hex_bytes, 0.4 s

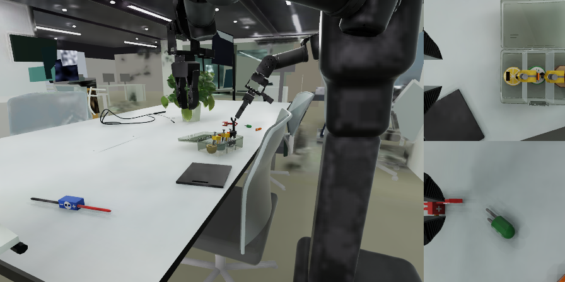R 148 235 1343, -49 87 10, -21 0 -98, 17. L -82 104 797, 2 100 2, 73 -1 -68, 32. Camera 297, 0 28 96, 100 1 0

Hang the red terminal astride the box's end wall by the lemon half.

83A7A386482C80B849D32800800800800800800A8C
